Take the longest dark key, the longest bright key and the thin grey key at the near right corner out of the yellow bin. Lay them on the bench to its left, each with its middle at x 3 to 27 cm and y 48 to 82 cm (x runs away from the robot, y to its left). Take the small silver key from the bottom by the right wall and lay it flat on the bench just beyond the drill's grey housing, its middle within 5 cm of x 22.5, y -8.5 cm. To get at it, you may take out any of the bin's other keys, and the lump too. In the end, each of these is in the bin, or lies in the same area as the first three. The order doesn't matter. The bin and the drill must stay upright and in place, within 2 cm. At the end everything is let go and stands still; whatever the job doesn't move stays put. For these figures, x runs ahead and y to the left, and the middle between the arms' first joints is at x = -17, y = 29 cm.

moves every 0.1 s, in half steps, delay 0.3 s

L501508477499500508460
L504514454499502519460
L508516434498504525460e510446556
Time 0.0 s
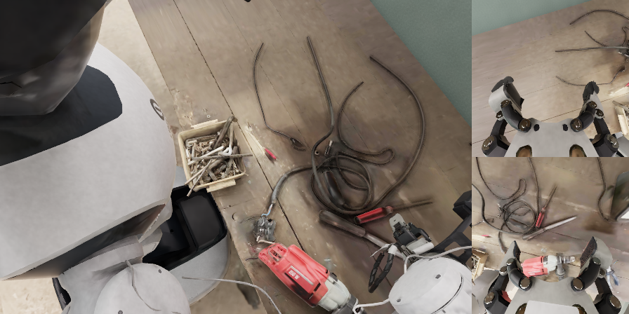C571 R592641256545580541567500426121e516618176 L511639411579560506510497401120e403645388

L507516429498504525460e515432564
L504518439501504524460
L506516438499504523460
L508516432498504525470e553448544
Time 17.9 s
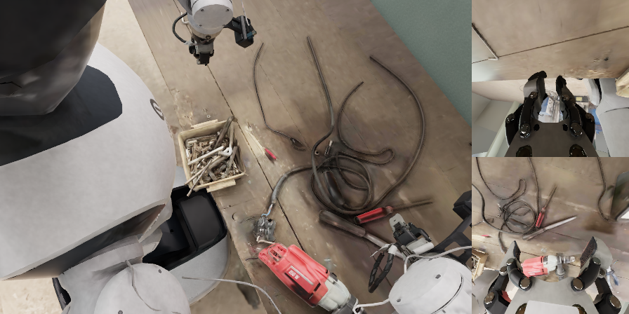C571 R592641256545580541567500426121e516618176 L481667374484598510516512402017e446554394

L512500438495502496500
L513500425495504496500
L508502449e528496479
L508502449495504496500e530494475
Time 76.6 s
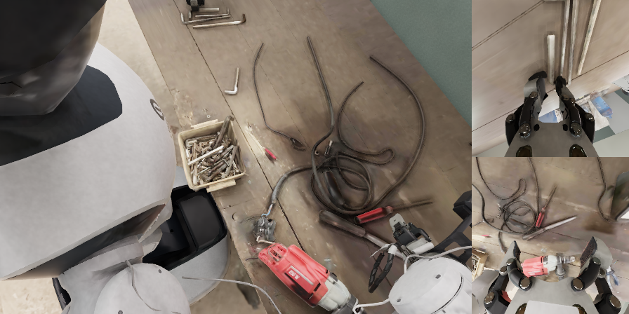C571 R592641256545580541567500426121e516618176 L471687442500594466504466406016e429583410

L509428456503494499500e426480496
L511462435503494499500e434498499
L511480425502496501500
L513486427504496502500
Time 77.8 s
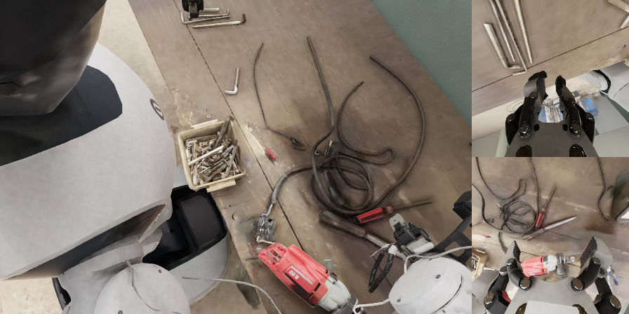C571 R592641256545580541567500426121e516618176 L474668412498596472517473405016e409577409

L505500424503496503500
L506500455
L504500454501498503500
L505502441503494503500
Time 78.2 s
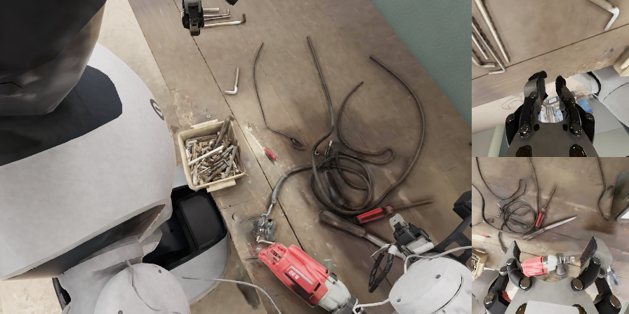C571 R592641256545580541567500426121e516618176 L475668399497596474521475405016e409576408

L503502425504496506500e525496502
L501500455e514502502
L503500451501498503500
L504502439503494503500
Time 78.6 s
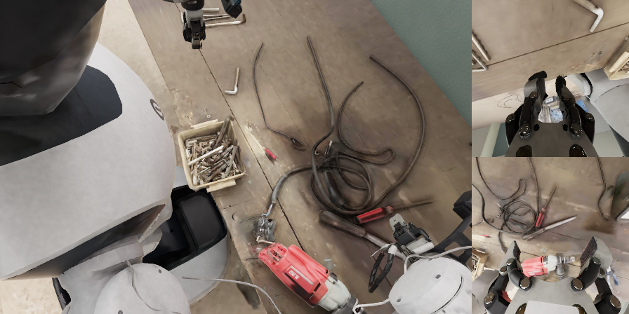C571 R592641256545580541567500426121e516618176 L476668387496597476525478406016e413574408

L503502425503496503500
L501502455
L501502455503500503500
L505502441503496503500
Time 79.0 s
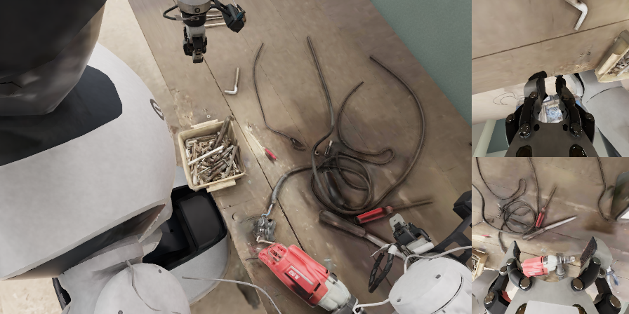C571 R592641256545580541567500426121e516618176 L477668374494597477530480407016e419573408

L504502426503496503500e554502496
L501502455
L502502453501498503500
L505502440505494504500
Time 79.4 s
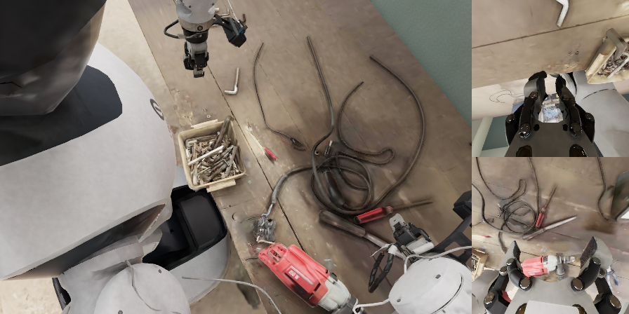C571 R592641256545580541567500426121e516618176 L478668363493598479534483407016e427571408

L504502426504498506500
L501502455
L501502455502498501500
L504502439504494502500e562492476
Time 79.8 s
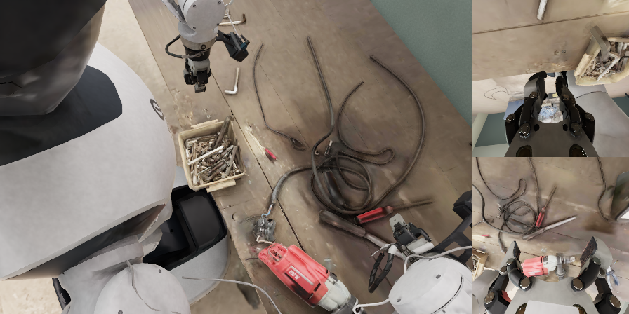C571 R592641256545580541567500426121e516618176 L479668353491598481537485408016e435572407

L503500424502496505500e578492467
L507500431507498505500
L507502429505496504500
L507502429504496502500
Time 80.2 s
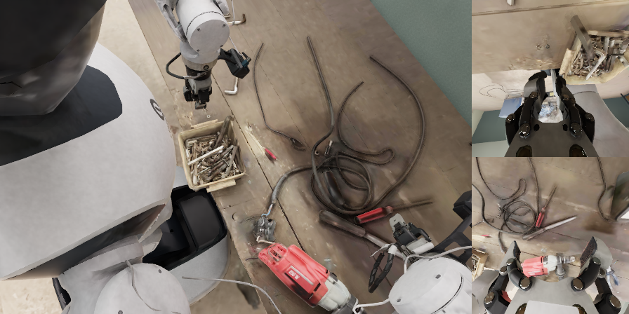C571 R592641256545580541567500426121e516618176 L479668340489598482541488410016e449572402

L506502459e547472454
L504502458504498502500e547472450
L509502447507494503500
L509502430505496504500
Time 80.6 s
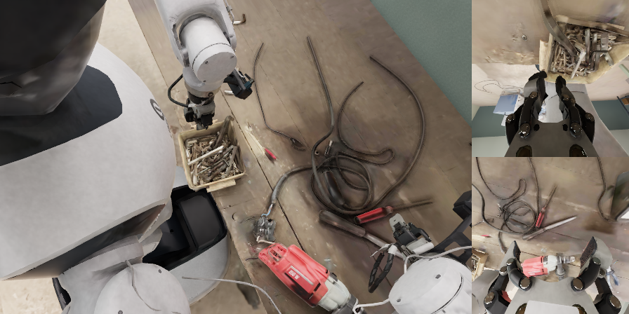C571 R592641256545580541567500426121e516618176 L480669326487598482544490411016e463570393

L507500457
L507502457502498501500e532464433
L506504448504496502500e536454413
L509506456506498500500
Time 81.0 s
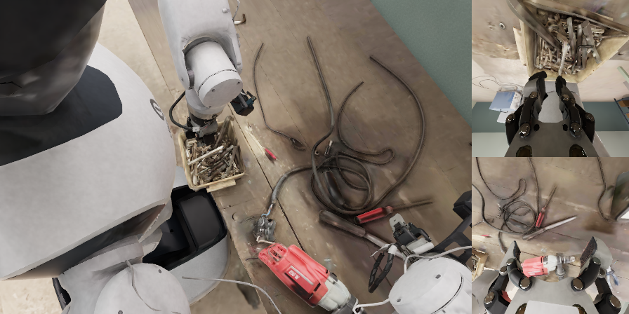C571 R592641256545580541567500426121e516618176 L481669316485598485548494412016e471567383

L509504463
L505502476e509470445
L502510484503500499500e506468444
L503518497
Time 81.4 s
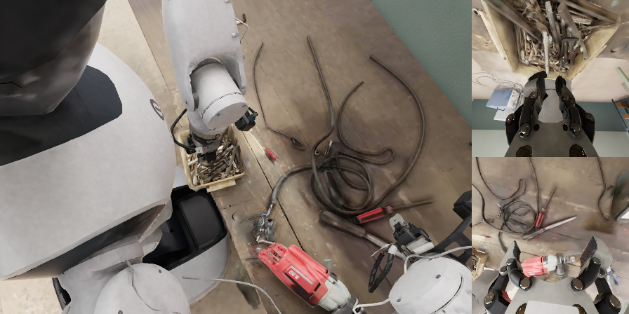C571 R592641256545580541567500426121e516618176 L482669306483598486551496414016e478561369

L500518494
L499516493500498500500e505490467
L499514493e504486465
L502512501
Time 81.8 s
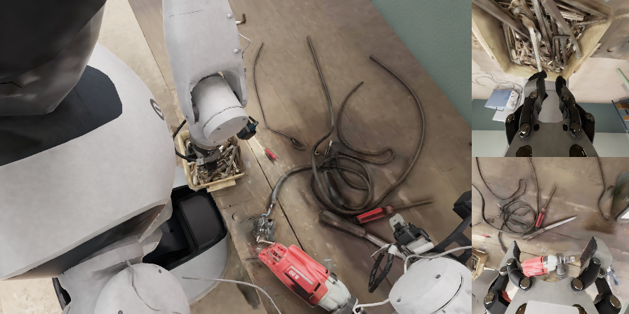C571 R592641256545580541567500426121e516618176 L482672302484598487550497414016e480558361

L501510498
L500510496502498501500
L500510496e504496476
L501508498e501492477
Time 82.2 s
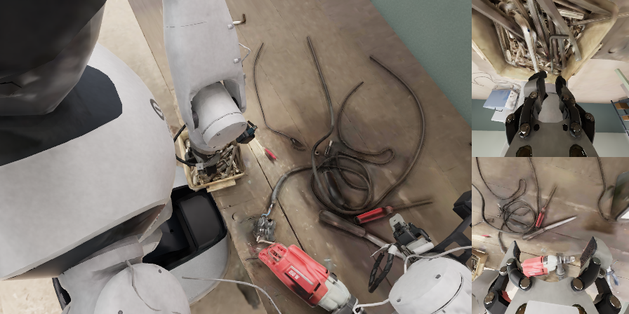C571 R592641256545580541567500426121e516618176 L481674301484598486551496414016e480557356

L501502503
hold
hold
hold
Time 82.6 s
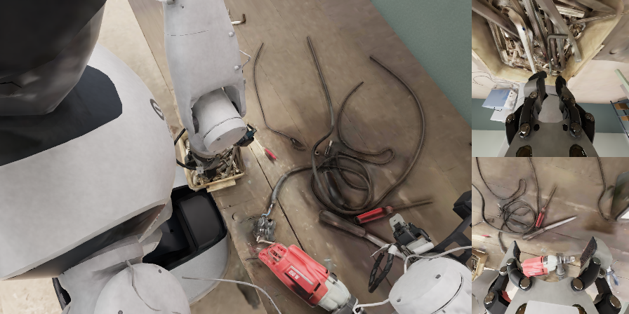C571 R592641256545580541567500426121e516618176 L481675300484598487552497414016e481557353

hold
L500506500503500503493
L498510499505500504493
L498510499507498503500
L498510499507498503500
L500512500
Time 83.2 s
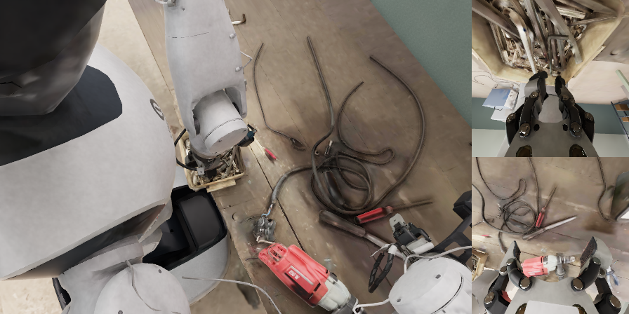C571 R592641256545580541567500426121e516618176 L481676300483598488552499414012e481557352

L500512500
L497510501
L498510499
L497512501
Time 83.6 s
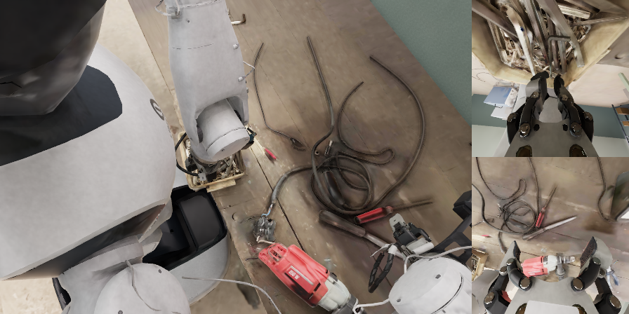C571 R592641256545580541567500426121e516618176 L481678300481598491553503415010e483559349

L497510501
L500510500
L500512500
L500512500
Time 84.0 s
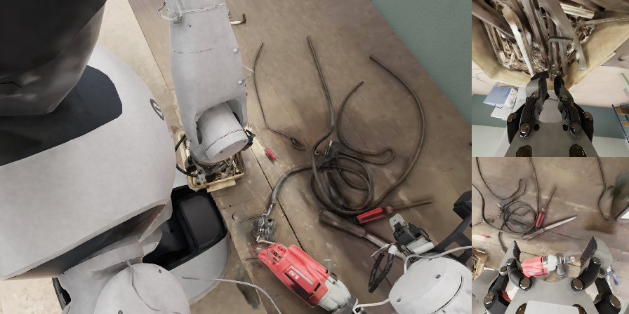C571 R592641256545580541567500426121e516618176 L480680300481598491553503415010e484560349

L499506502e505512509
Le504510510
L500500500
hold
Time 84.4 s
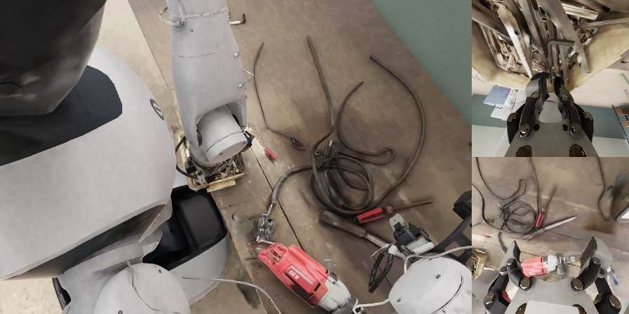C571 R592641256545580541567500426121e516618176 L480681300481598491553503415009e484561348

hold
hold
L500500500500500500491
L500500500500500500491
hold
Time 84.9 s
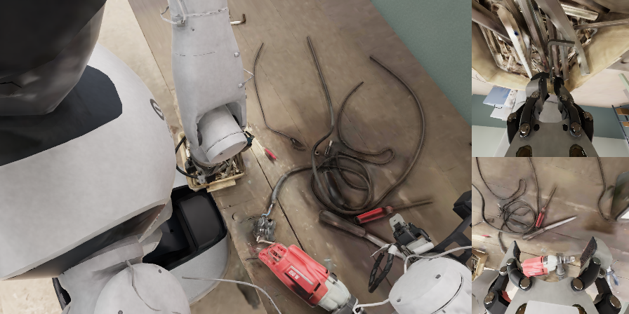C571 R592641256545580541567500426121e516618176 L480681300481598491553503415009e485562349

hold
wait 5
L500472500
L500444500
L504436528498502499496
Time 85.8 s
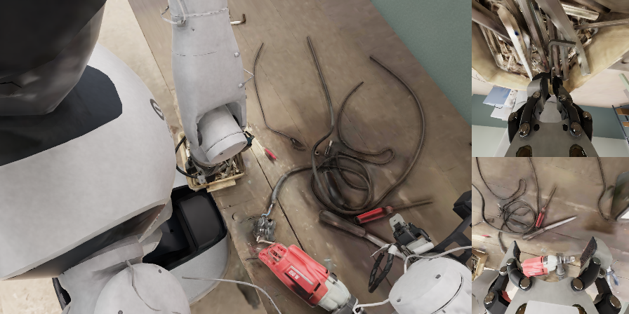C571 R592641256545580541567500426121e516618176 L480681300481598491553503415004e484561350

L505442556498506499496
L503468572499506502496e461462542
L502490574499506502496e469472528
L502500579502506501496
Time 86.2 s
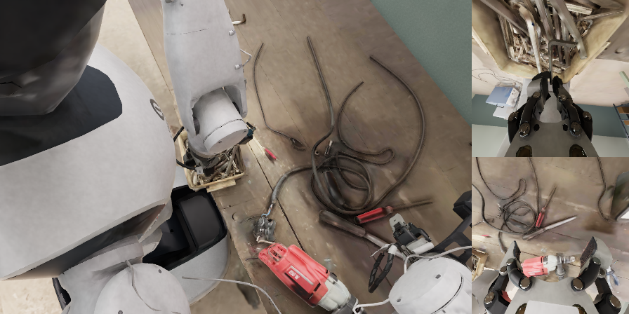C571 R592641256545580541567500426121e516618176 L480670305481598491550502413004e479555356

L500500552
L499500549499502502496
L502500564499506502496e476482516
L501500576499504502496e473480517
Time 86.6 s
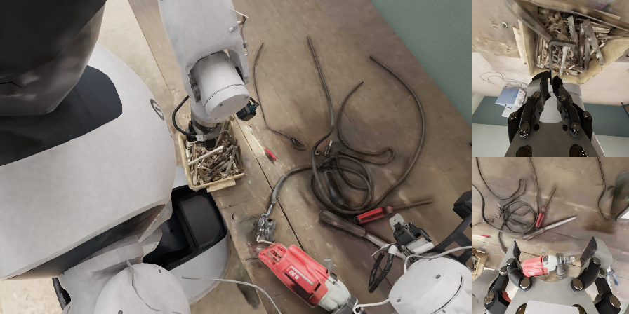C571 R592641256545580541567500426121e516618176 L481669318480598492546502411004e473550363

L501498555
L500498552501502503496
L502500564499508502496
L503500577499506502496
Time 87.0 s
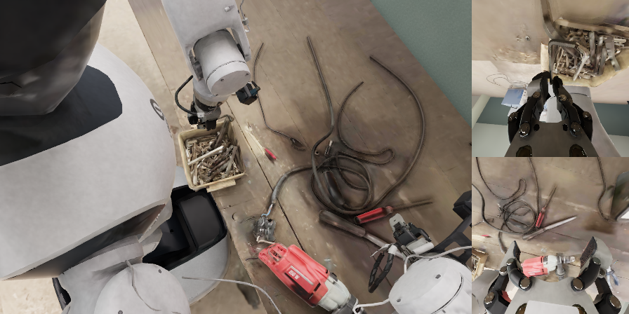C571 R592641256545580541567500426121e516618176 L482669329479597492542502409004e469548367

L502500553
L502498553500502500496
L502498564499506502496
L503498577501504503496
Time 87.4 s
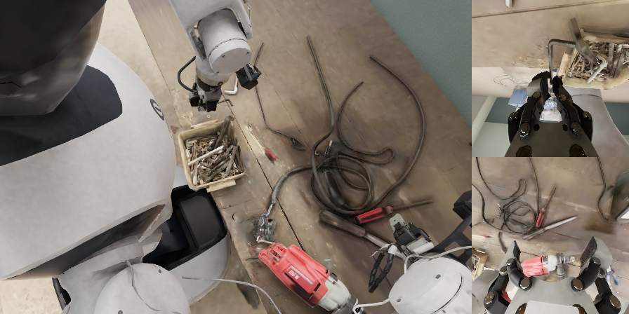C571 R592641256545580541567500426121e516618176 L482669342478597493538502407004e465547372

L504500554e484504524
L503500551500502500496e482506527
L501500561497506501496
L502500574499506502496
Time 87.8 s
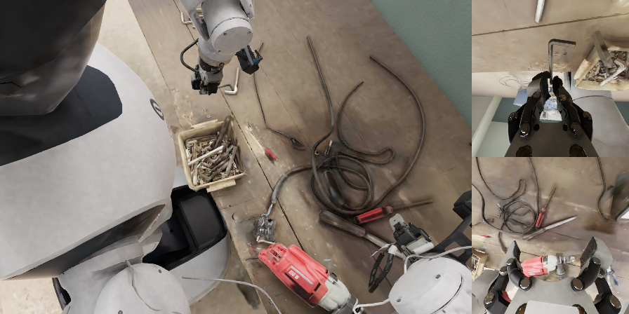C571 R592641256545580541567500426121e516618176 L483669355477597494534502406004e461547376

L502498553
L502502553499502502496
L501506565499506502496
L501510576501504503496e485518531
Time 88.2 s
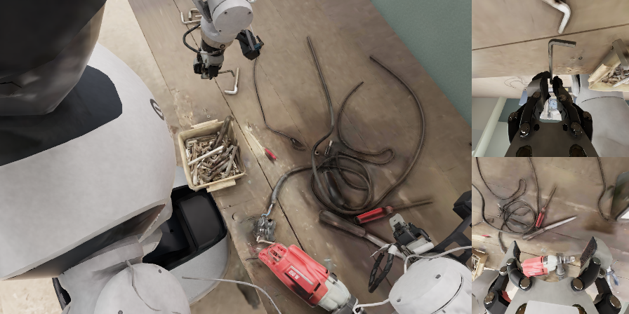C571 R592641256545580541567500426121e516618176 L483669366476597494529502404004e458548380

L499506549e488514525
L500530532498500499496
L499548530498504499496
L494552530
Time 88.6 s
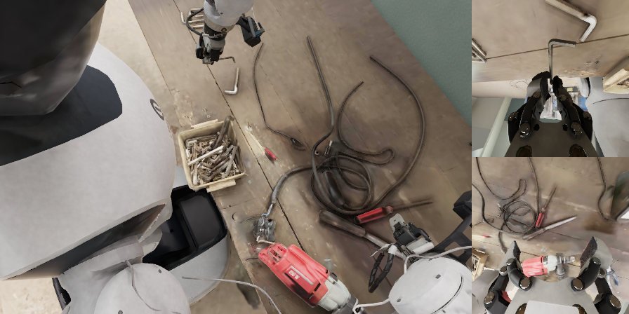C571 R592641256545580541567500426121e516618176 L484670379475597495525502403004e457551384

L497540523
L497534512
L498530504
L497526501
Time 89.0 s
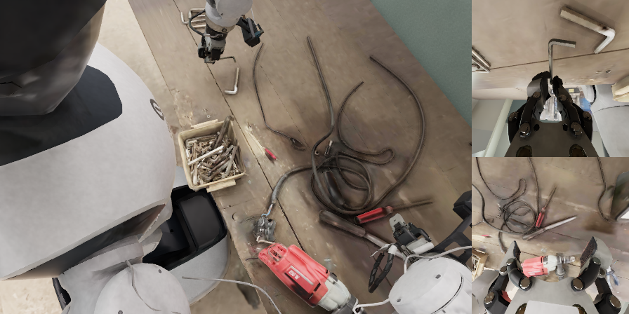C571 R592641256545580541567500426121e516618176 L484678383475597495523501403004e459555387

L497520501
L498516499
L500514500
L500512500
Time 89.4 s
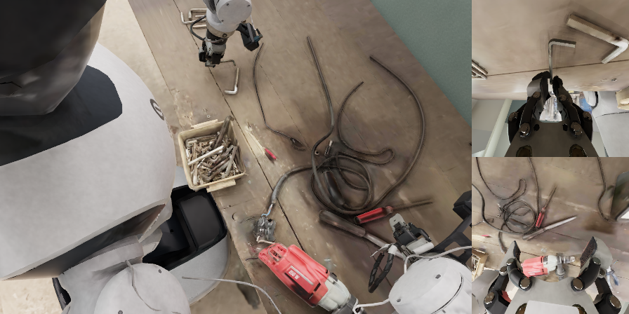C571 R592641256545580541567500426121e516618176 L484684384475597495524501403004e462560388

L499512502e501514509
L499512502e501514509
L500510500
L500506500
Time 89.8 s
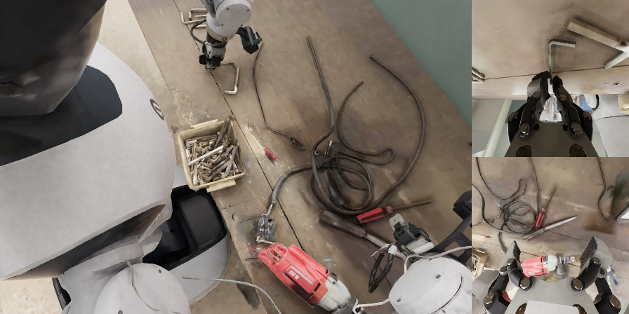C571 R592641256545580541567500426121e516618176 L484687384475597495524501403004e463562388

hold
hold
hold
hold
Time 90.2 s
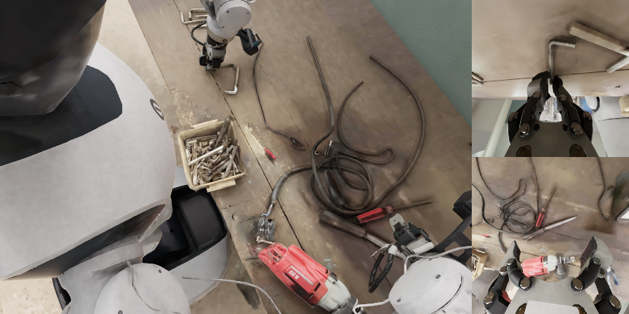C571 R592641256545580541567500426121e516618176 L484688384475597495524501403004e463563389

L500500500501502503514
L500500500501502503513
L500498500500500500510
hold
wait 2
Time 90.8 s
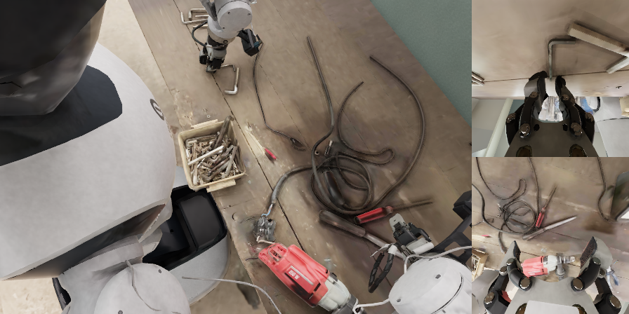C571 R592641256545580541567500426121e516618176 L484688384474597495523501403016e464563389

hold
L500474500
L500446500
L502416494501498498500
L505400489499496497500
L511426463499486493500e446460506
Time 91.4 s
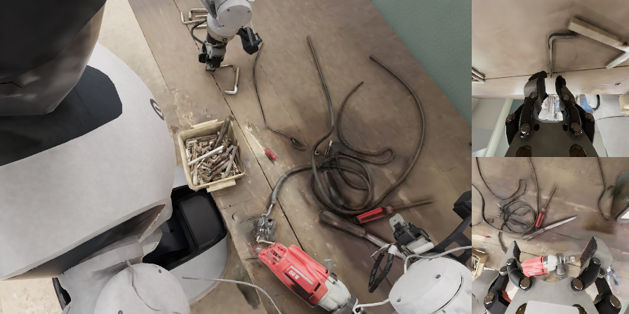C571 R592641256545580541567500426121e516618176 L484683384474596495523501403016e461560389

L515458441498478488500e459486516
L514476434494482489500
L516488435496482490500
L515498431496478490500
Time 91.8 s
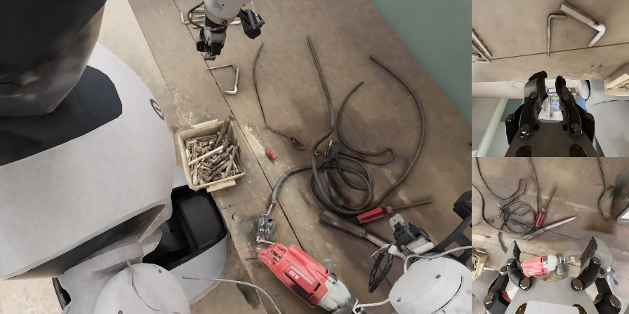C571 R592641256545580541567500426121e516618176 L485669378478597493533500406016e453552388

L509500435495482491500
L509500435495480491500
L513502427496478490500e496522520
L510502433495482491500e500520515
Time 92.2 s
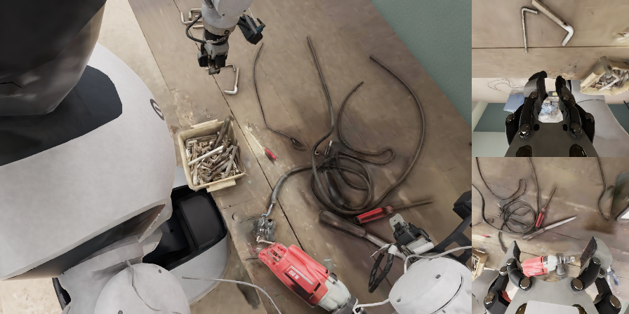C571 R592641256545580541567500426121e516618176 L487668365487598487546495412016e450552390

L509502430495480491500
L512500429496478490500
L509500435495482491500
L509502435495482491500e524498484
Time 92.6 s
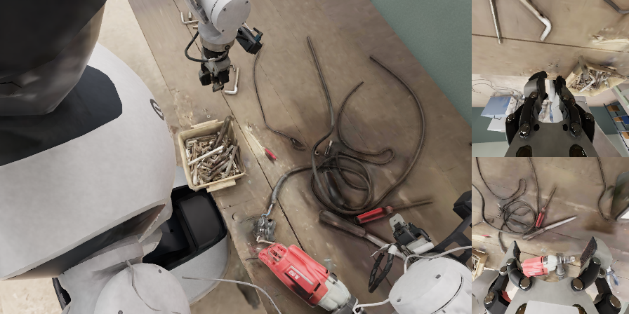C571 R592641256545580541567500426121e516618176 L490668352496599484560489421016e451555392

L512502429496478490500e532494474
L509500437497482490500
L509500437497482490500
L512502429497478490500
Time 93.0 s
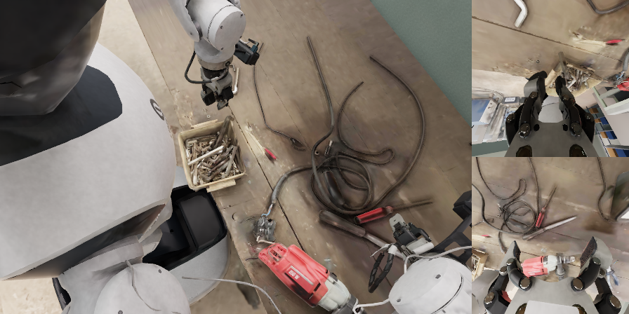C571 R592641256545580541567500426121e516618176 L492669338506598481572482433016e455556391

L508502434497482492500
L508502438497484492500
L509504441497482492500
L507504447497486492500
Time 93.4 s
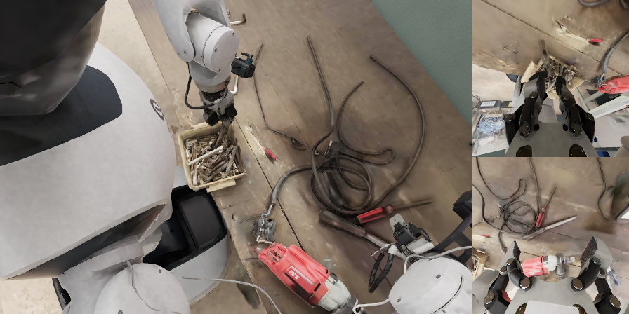C571 R592641256545580541567500426121e516618176 L494669327515597481579477443016e461556386

L505502457498490495500e528518485
L504510469499494497500e523522490
L504516476496496498500
L505516483498496499500
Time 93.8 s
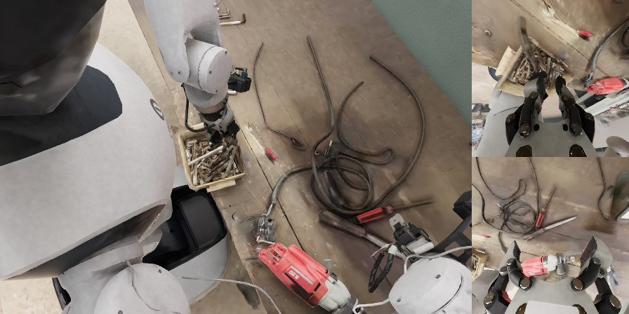C571 R592641256545580541567500426121e516618176 L496670315523596482584471454016e468558380

L503512486
L505510489499498497500
L504508491
L503508493500496500500
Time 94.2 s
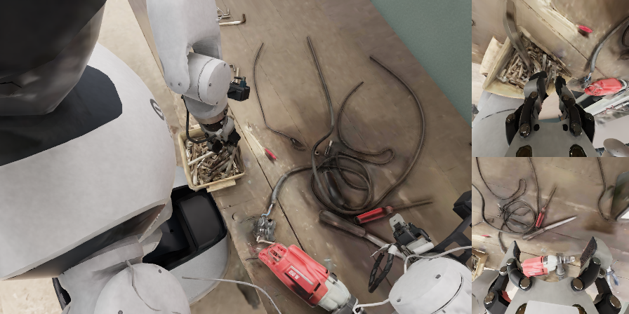C571 R592641256545580541567500426121e516618176 L497673311524595482585470457016e472561379

L503508493
L504508491
L503506493
L502502496
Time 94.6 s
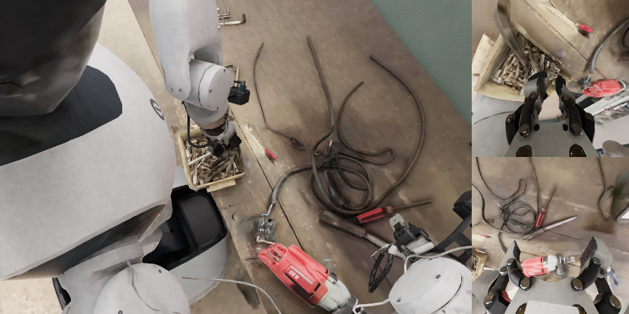C571 R592641256545580541567500426121e516618176 L498674310525595482586469458016e474563377

hold
hold
L502502496
L503506497
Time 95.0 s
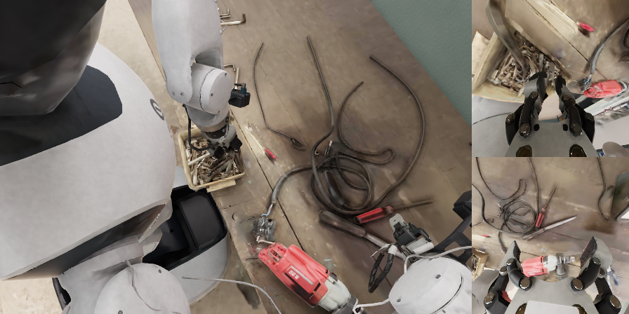C571 R592641256545580541567500426121e516618176 L498675309525595482586469458016e475564376

L503510497
L503510497
L502512496
L503512499
L502510501
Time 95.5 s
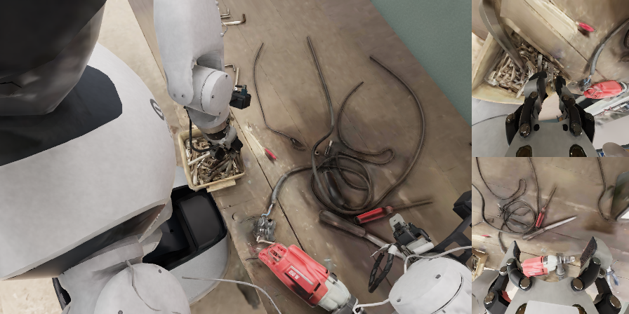C571 R592641256545580541567500426121e516618176 L499677309525595482586469459016e476565376

L503510499
L502512496
L501512498
L501510498
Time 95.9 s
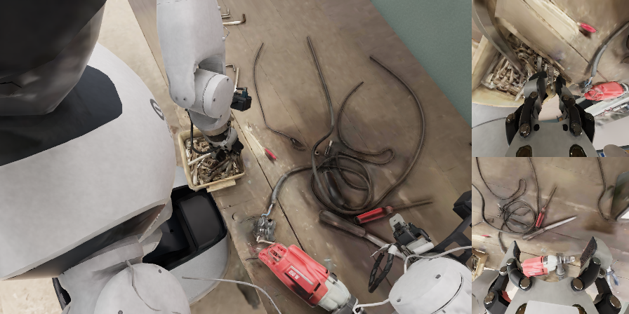C571 R592641256545580541567500426121e516618176 L499678308526595482586469459016e477566375

L503512499
L501510498
L500506500
hold
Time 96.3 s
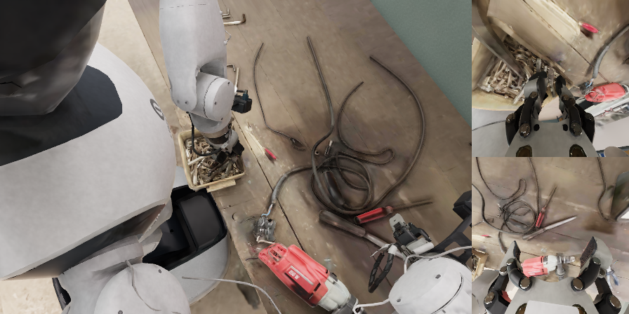C571 R592641256545580541567500426121e516618176 L500681308526595482586469459016e478568375

hold
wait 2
L500502500498500499484
L500500500498500499484
L497500501500498500491
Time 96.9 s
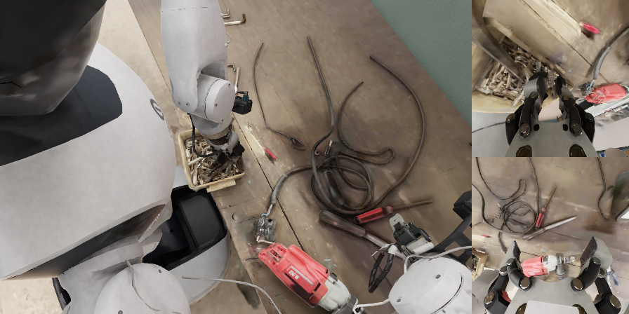C571 R592641256545580541567500426121e516618176 L500681308525595482586469459016e479568374

L498500499500500500491
L500500500500500500491
hold
hold
